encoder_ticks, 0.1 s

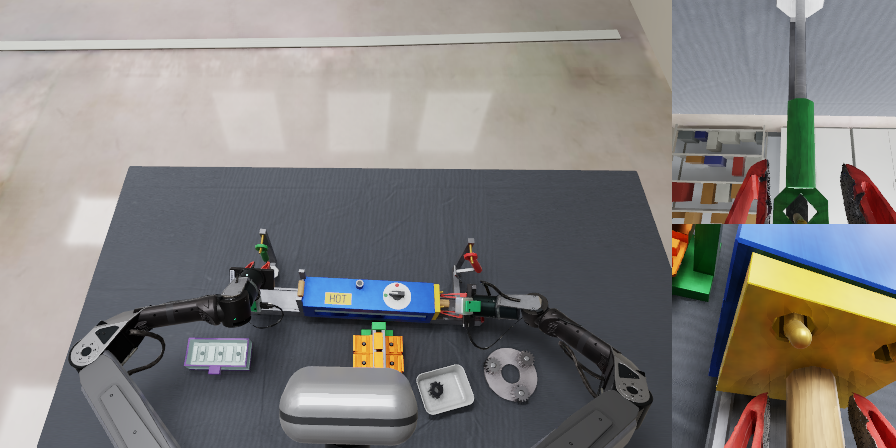R joints 11 120 -91 -114 37 55, 450 -271 86, 24 87 -43, 93 -8 37, 36. L joints -31 133 -53 57 79 98, 522 219 199, 71 -4 -70, 7 100 1, 29. Camera 62 -3 1261, 48 2 -88, -1 -100 -2
2174,3410,1015,747,2469,2675,36,1697,3556,1447,2693,2950,3159,29

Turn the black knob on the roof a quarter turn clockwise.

2174,3414,1012,740,2473,2678,38,1697,3556,1447,2693,2950,3159,30
